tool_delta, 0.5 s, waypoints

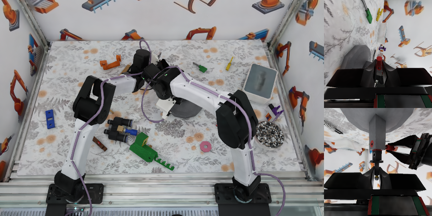R 106 787 583, 41 71 58, -81 -1 59, 14. L 84 857 642, 92 27 28, 25 -96 9, 16. Camera 948, 1 87 50, 100 -1 0

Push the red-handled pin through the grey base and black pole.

R499499496500500500513 L500500500500500500484
